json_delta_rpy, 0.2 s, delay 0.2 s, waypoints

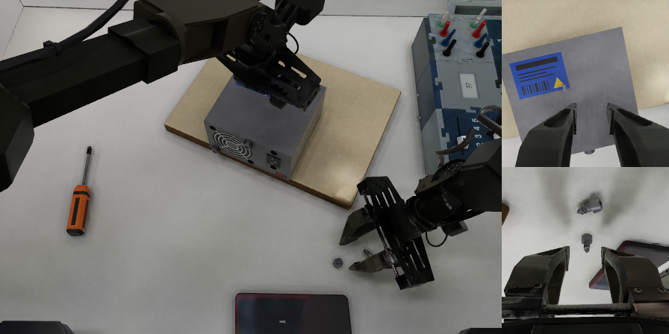R 194 -133 47, -13 48 -87, -96 -26 0, 33. L 397 -16 166, 25 -19 -95, -64 -77 -2, 27. Camera 22 -6 677, 44 4 -89, 2 -100 -4

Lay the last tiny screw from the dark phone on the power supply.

{"right": {"position": {"x": 0.3, "y": 0.3, "z": 0.1}, "rotation": {"roll": 0.3, "pitch": 0.1, "yaw": -0.2}, "grip": 0.44}, "left": {"position": {"x": -54.7, "y": -23.3, "z": -14.1}, "rotation": {"roll": 2.6, "pitch": 2.4, "yaw": -9.2}, "grip": 0.40}}
